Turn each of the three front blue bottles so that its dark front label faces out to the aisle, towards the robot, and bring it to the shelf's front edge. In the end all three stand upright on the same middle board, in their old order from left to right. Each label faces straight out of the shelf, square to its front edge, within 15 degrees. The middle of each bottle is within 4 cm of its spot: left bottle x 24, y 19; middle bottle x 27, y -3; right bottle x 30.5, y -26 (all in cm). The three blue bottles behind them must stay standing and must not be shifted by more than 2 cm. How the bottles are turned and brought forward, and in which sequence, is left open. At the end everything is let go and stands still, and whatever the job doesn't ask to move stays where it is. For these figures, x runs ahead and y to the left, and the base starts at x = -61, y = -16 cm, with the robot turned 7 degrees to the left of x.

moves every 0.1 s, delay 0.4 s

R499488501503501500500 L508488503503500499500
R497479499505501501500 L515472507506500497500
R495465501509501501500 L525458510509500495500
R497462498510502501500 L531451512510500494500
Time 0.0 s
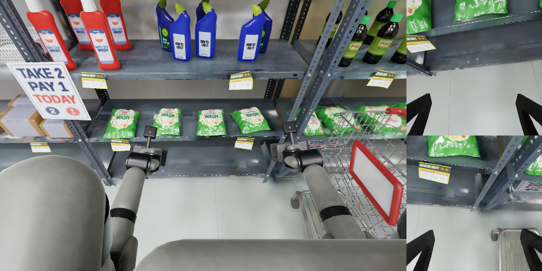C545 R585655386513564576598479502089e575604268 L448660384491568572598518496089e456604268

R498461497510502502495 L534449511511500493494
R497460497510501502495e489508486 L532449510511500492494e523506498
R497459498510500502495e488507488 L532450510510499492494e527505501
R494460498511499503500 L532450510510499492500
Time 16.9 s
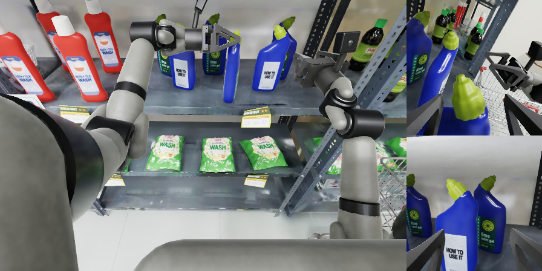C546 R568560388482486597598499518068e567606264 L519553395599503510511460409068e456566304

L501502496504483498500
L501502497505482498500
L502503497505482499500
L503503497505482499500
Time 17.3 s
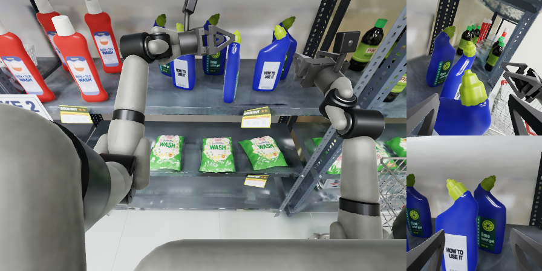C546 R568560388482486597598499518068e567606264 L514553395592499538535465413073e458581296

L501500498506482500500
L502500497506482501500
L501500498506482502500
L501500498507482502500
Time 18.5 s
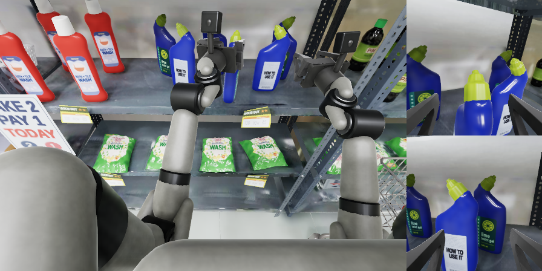C546 R568560388482486597598499518068e567606264 L515553393544487589589490455073e474601277

L502498502504483508500e525498498
L503495502505484508500e530496498
L504495502504484506500
L502500503503483507500
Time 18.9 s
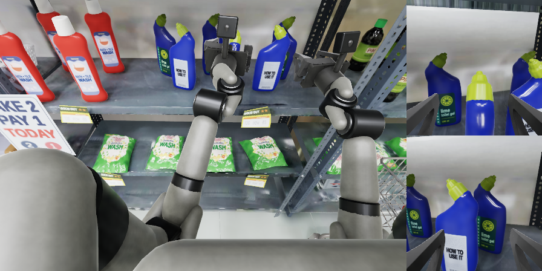C546 R568560388482486597598499518068e567606264 L516554392522483596598502478073e477601276

L502498502502491504500
L503493499
L500497499
hold
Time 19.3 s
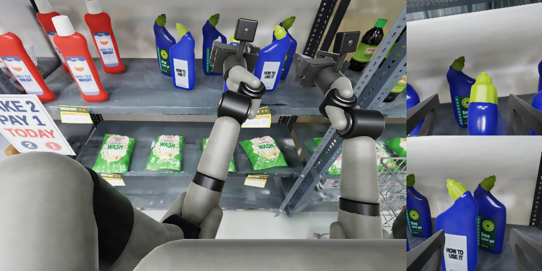C546 R568560388482486597598499518068e567606264 L516554393500480598599515503073e485599277

hold
L503501508501500500483
L507504517500500501483
L505505514499499501460e514493504
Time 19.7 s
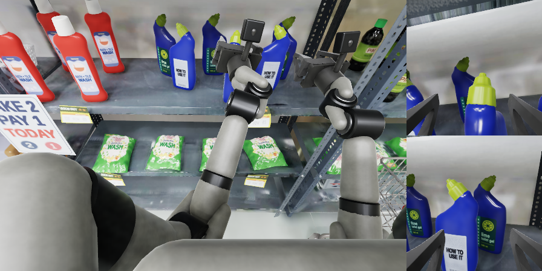C546 R568560388482486597598499518068e567606264 L517554394496479598598518508073e488598278

L502496504501499500460e511497500
L501496500501500499460
L500499500500500500467
L501498500500501500467
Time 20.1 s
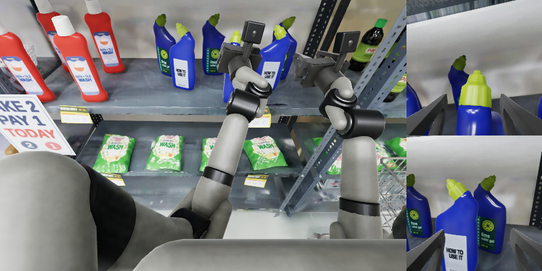C546 R568560388482486597598499518068e567606264 L518556397496479598598519508048e489597279

L500498500500500500467
L500490500500502500490
L500482500500503500490
L500485500501509500490e505502495
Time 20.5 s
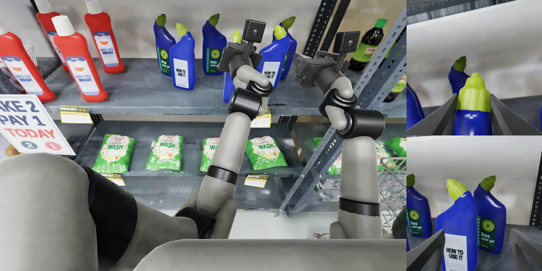C546 R568560388482486597598499518068e567606264 L518555398495479598598518509033e491596279

L500487499503515500490e501506492
L496489497503517500490
L496491496503518500490
L499490496503519500490
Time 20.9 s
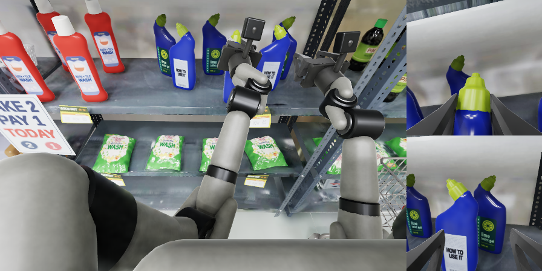C546 R568560388482486597598499518068e567606264 L520554398503481598598519500033e491597278

L500490495503520501490
L499490495503520501490
L498490496503520500490
L498490496503520499490
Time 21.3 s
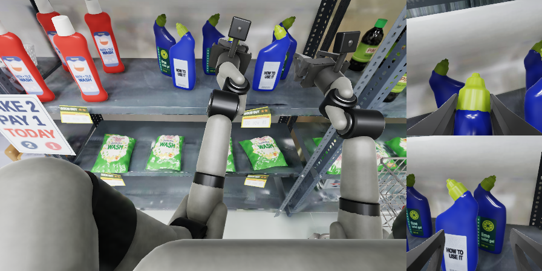C546 R568560388482486597598499518068e567606264 L518555398528481594595519476033e487600276

L497490495503520499490
L497490495502520500490
L497490496502521500490
L498490496503521500490
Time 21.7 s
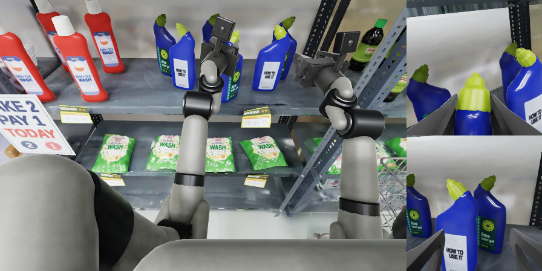C546 R568560388482486597598499518068e567606264 L517555397551481584586519453033e482601276

L497490497503520499490
L498490497502520499490
L497490498502520500490
L498492498502519500490
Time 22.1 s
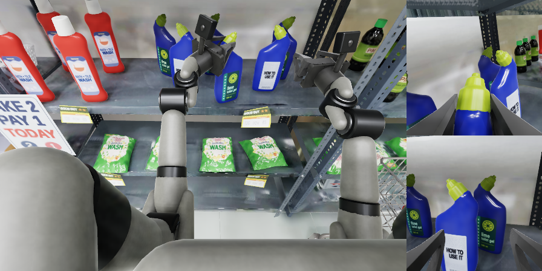C546 R568560388482486597598499518068e567606264 L515555396573480566569518430033e476599280

L498494499502517500490
L499496499502510500490
L499498500502504499490
L499500500
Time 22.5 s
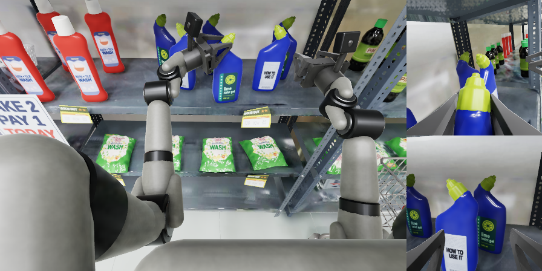C546 R568560388482486597598499518068e567606264 L514555395590479539543518411033e471594287

L498497500
L499497500e495498502
L499498500
L499497500
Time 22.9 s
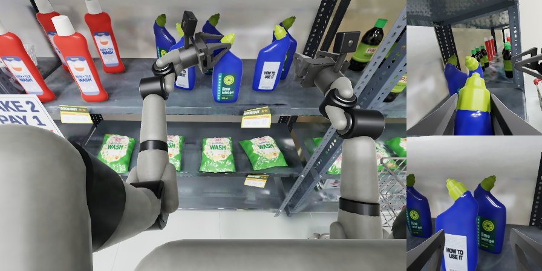C546 R568560388482486597598499518068e567606264 L514555395593478530534520408033e469590291

L500497501
L500497501
L500497500
hold
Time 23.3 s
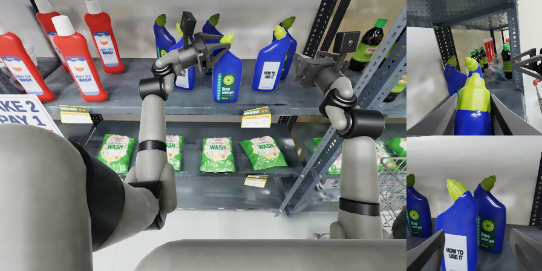C546 R568560388482486597598499518068e567606264 L513555394593477530534520408033e469590291

hold
hold
R499498505500493498500 L500500500500501500525
R498496511499486495500 L500500500500501500525
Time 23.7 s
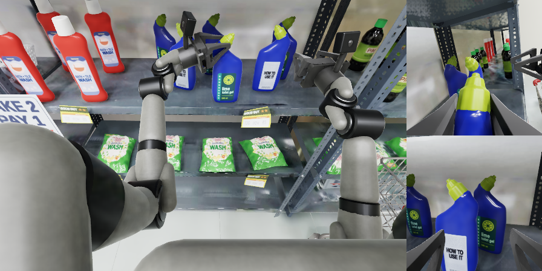C546 R568560388482486597598499518068e567605264 L513555395593477530534519408033e469590291

R501493515500484493494 L494497498500500501531
R500491514501484493494 L488498496499500501514
R501493514501484493495 L481501495499500500506
R502493514501484493500 L478505494
R502493513501485493500 L472509493497495500500
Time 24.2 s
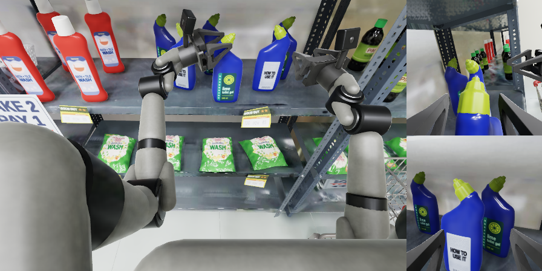C546 R567559391466488593594495534064e572602267 L513553395593477529534521408060e468589291

R501491511502486494500 L466510493496490499500
R502493508502490496500 L471511496496491499500
R501494508501490496495 L476512498496490499500
R500496508501489496495 L478508498496489499500
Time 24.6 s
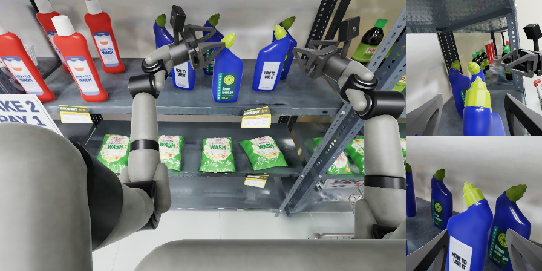C546 R566558396446491584584487552060e579596273 L506551392592476530535521409065e466591290

R500495508501490496500 L478507498496489499500
R498495505501494498500 L485510500496493500500
R499497504501495498500 L489510501497494500500
R498499504501494498500 L488508501497494500500
